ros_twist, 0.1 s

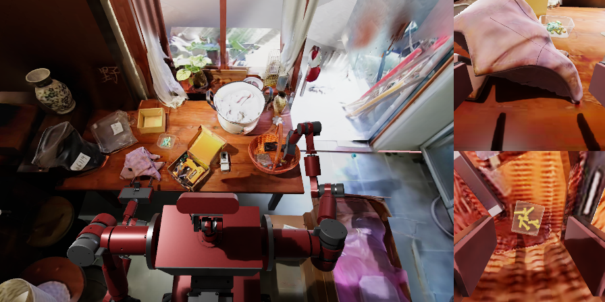R 574 -392 81, 7 5 -100, 97 -22 6, 53. L 392 414 83, 93 -1 -37, 0 -100 3, 92. Camera -160 -45 1350, 51 0 -86, 1 -100 1

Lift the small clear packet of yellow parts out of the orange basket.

right_twist: {linear: {x: 0.004, y: 0.003, z: -0.022}, angular: {x: -0.03, y: 0.02, z: 0.04}}
right_gripper: {position: 0.053}
left_twist: {linear: {x: 0.000, y: 0.000, z: 0.000}, angular: {x: 0.00, y: 0.00, z: 0.00}}
left_gripper: {position: 0.092}
